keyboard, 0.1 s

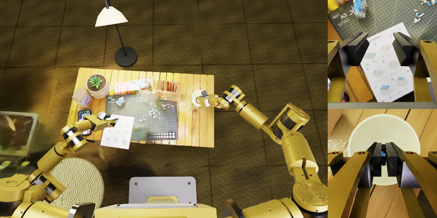R 198 1332 546, -16 89 44, 93 -1 36, 6. L -308 1256 397, 28 87 41, 83 0 -55, 38. Camera 1379, -1 94 34, 100 2 0

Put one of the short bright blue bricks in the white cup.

R> r7 w1 z20
